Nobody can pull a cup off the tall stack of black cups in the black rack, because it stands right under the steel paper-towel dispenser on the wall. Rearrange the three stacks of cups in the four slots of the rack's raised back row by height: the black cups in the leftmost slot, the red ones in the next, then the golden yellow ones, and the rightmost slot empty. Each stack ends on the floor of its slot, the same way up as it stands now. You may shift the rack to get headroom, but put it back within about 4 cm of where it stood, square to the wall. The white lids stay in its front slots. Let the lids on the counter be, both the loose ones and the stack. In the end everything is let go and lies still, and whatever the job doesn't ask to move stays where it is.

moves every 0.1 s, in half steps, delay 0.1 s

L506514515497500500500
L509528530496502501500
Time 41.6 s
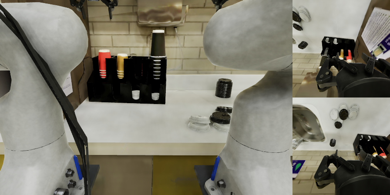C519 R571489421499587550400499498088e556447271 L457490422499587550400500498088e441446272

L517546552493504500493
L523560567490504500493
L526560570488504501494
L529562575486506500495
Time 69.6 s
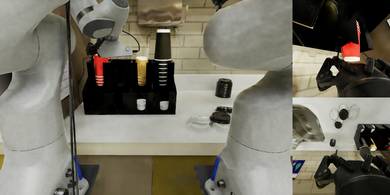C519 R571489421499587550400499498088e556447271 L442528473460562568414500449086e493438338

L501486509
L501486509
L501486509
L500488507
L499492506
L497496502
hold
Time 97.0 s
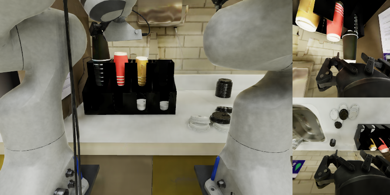C519 R571489421499587550400499498088e556447271 L454505457459551576413502451082e488441303

L548562441451526491495
L556574445446528487492
L559582448445530485500
L560584450443530486492
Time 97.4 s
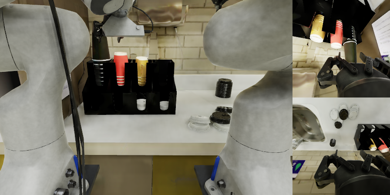C519 R571489421499587550400499498088e556447271 L460510450470566569408498461073e472434298

L560584450445532488500
L563578450445532488492
L565574451445532488500
L567570452446532490492
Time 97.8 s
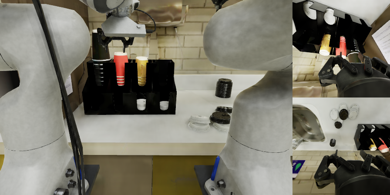C519 R571489421499587550400499498088e556447271 L468520443483581556403497474064e457427302

L567568452446534490500
L564578459447532491492
L559588465449530490495
L549580475457526491500
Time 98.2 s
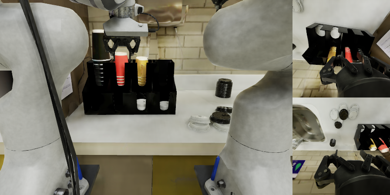C519 R571489421499587550400499498088e556447271 L476529437493592539401498487055e449423310

L537582486464520494500
L528576495470516497500
L523568498476514497500
L520560500479512498500
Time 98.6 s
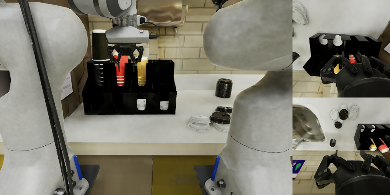C519 R571489421499587550400499498088e556447271 L479539436497596528400499493055e448421321

L518552502483510497500
L517538503486510498500
L514534502489510498495
L512530503490508497495
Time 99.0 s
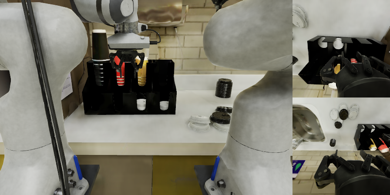C519 R571489421499587550400499498088e556447271 L480544437498597523400499495054e448420328

L510528503492508499500
L508530501492508499500
L507530503492508499500
L507528503493508500500
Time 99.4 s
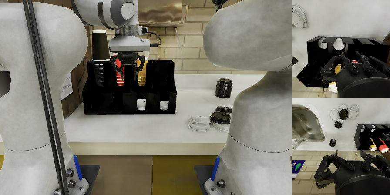C519 R571489421499587550400499498088e556447271 L481547437499597522400500495050e449420331

L504522502493508500500
L504516502493508500500
L501512502496508501500
L500510500496508501500
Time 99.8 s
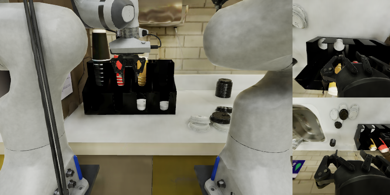C519 R571489421499587550400499498088e556447271 L481549438499598521400500495050e449420333

L502510499496508501500
L500510497494508502500
L500512497494508502500
L500512497494508502500
L500512497494508502500
L500510497494508502500
L500510497494508502500
L500510497496506501500
